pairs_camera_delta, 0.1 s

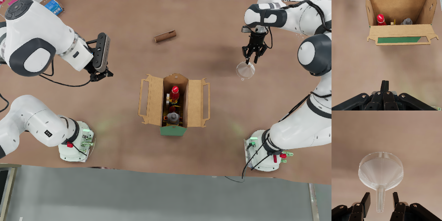R 503 -289 1141, 6 75 66, 99 -10 3, 44. L -223 -143 764, 34 26 90, -6 96 -26, 0. Camera 1114, 1 -26 -96

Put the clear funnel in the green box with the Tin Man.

R: position x=-1 y=+10 z=-10 rotation rx=+13.2 ry=-1.9 rz=+0.6 grip=-1 | L: position x=+0 y=+0 z=+0 grip=+1
